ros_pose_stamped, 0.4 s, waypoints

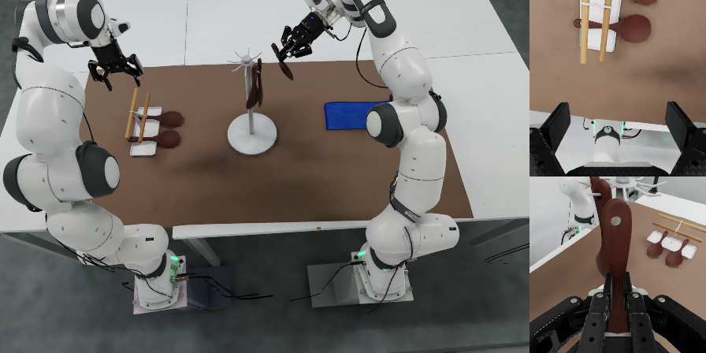R 584 -72 358, -51 76 -40, 82 57 3, 15. L 487 443 345, -20 -2 -98, 15 -99 -1, 88. Camera -240 -7 1156, 43 1 -90, -3 -100 -2
right_pose: {position: {x: 0.5842, y: -0.0719, z: 0.3581}, orientation: {x: -0.381, y: -0.745, z: -0.266, w: 0.479}}
right_gripper: {position: 0.0147}
left_pose: {position: {x: 0.4875, y: 0.4430, z: 0.3447}, orientation: {x: 0.992, y: 0.074, z: -0.099, w: 0.003}}
left_gripper: {position: 0.0878}

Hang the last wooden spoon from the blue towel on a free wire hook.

right_pose: {position: {x: 0.5789, y: -0.0442, z: 0.3649}, orientation: {x: -0.389, y: -0.739, z: -0.263, w: 0.483}}
right_gripper: {position: 0.0004}
left_pose: {position: {x: 0.4875, y: 0.4429, z: 0.3448}, orientation: {x: 0.992, y: 0.074, z: -0.099, w: 0.003}}
